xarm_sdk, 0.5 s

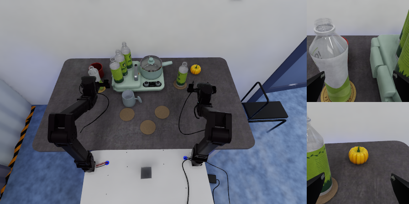R 440 -381 167, 96 -17 -23, -18 -98 0, 87. L 497 268 177, 94 -4 -33, -4 -100 1, 87. Camera -198 -42 977, 53 -3 -85, -5 -100 0
right.set_servo_cartesian([440.0, -381.1, 166.7, 179.6, -76.8, -9.8])
right.set_gripper_position(841)
left.set_servo_cartesian([496.8, 268.2, 177.2, 178.5, -70.4, -0.7])
left.set_gripper_position(842)

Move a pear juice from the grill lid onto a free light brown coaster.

right.set_servo_cartesian([440.1, -381.1, 166.7, 179.3, -76.8, -9.5])
right.set_gripper_position(850)
left.set_servo_cartesian([500.6, 173.3, 228.1, 177.2, -70.9, -11.5])
left.set_gripper_position(846)
